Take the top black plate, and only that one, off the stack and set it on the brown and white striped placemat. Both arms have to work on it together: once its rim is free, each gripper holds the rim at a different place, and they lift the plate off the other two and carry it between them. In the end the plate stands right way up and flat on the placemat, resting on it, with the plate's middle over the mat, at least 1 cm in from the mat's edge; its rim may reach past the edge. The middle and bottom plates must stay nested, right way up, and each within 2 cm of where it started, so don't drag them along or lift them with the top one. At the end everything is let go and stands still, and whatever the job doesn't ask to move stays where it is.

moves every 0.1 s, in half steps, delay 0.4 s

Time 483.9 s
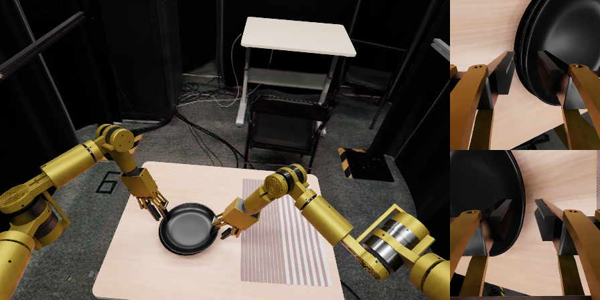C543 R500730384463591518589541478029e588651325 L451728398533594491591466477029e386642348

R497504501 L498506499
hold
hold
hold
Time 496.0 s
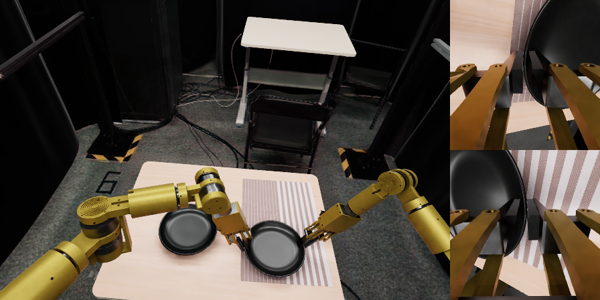C543 R575732378459591504591541509008e651664321 L525732373534594503593466510007e432644343

R501506498 L500506500
R501506498 L500504500
R500506500 L501504498
R500506500 L501506498
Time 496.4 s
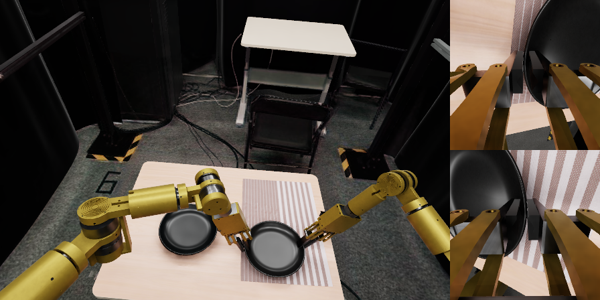C543 R575733378459591504591541509008e651665321 L525733373534594503593466510007e432644342

R500504500 L501504498
L500502500
hold
hold
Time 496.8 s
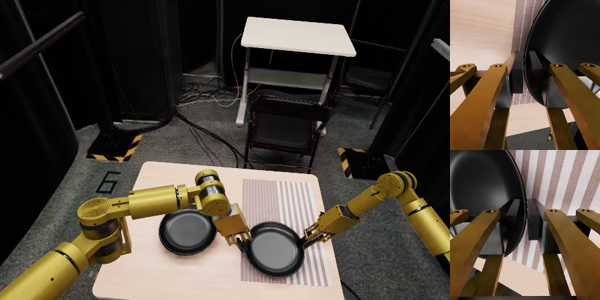C543 R575734378459591504591541509008e651665321 L525733373534594503593466510007e432645342

hold
R500502500500500500525 L502500501500500500526
R500502500500500500525 L500500500500500500526
R500500500500500500520 L500500500500500500521
L500500500500500500505
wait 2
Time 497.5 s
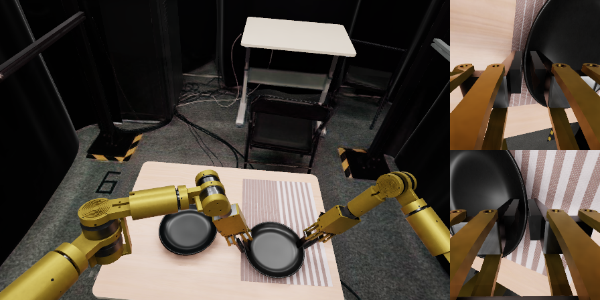C543 R575735378459591504591541509020e651665321 L526734373534594503593466511019e432645342

hold
R503488499 L498488499
R504476500 L496476498
R506472501 L496472500
R505472503 L496472503
R504472502 L499470502
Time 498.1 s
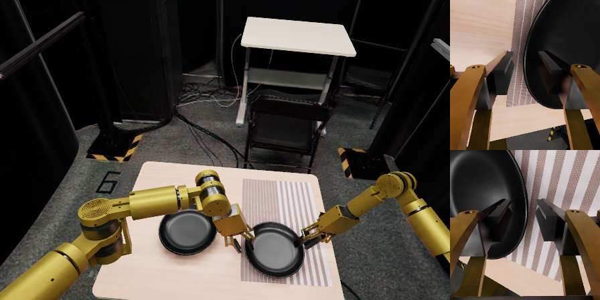C543 R575734378459591504591541509031e651665321 L526734373534594503593466511031e432645342

R501470503 L501470503
R499470502 L501468503
R499468502 L502468501
R501468503 L502468501
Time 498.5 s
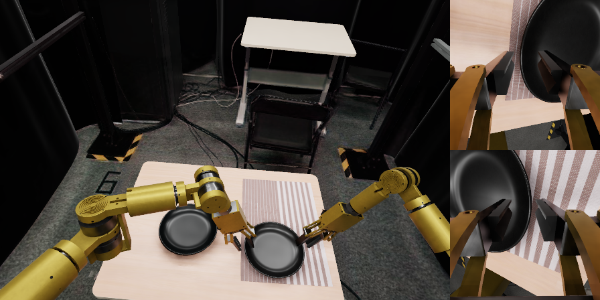C543 R575730377459591503591541509031e651663322 L525729373535594503593465510031e431643343

R501470503 L501470503
R498470504 L501470503
R498470504 L502470501
R499482502 L502482501
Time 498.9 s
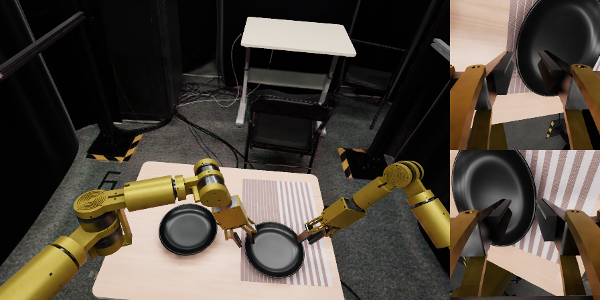C543 R575724377459591503591541509031e651661323 L525723373535594503593465510031e431639344

R499494502 L502494501
hold
hold
hold
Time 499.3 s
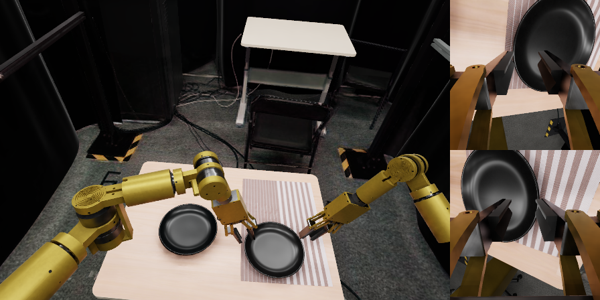C543 R575718377459591503591541509031e651658325 L525717373535594503593465511031e431636345

hold
hold
hold
hold
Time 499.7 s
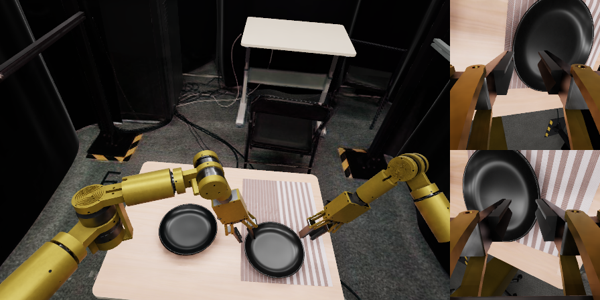C543 R575718377459591503591541510031e651658325 L525717374535594503593465511031e431636345

hold
hold
hold
hold
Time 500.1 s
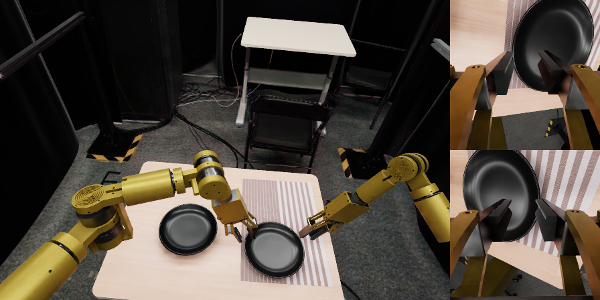C543 R575718377459591504591541510031e651658325 L525717374535594503593465511031e431636345

hold
hold
hold
hold
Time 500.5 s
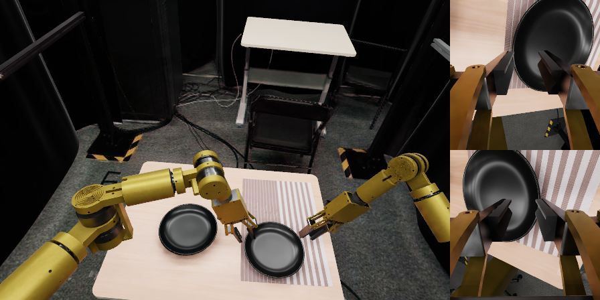C543 R575718377459591504591541510031e651658325 L525717374535594503593465511031e431636345

done
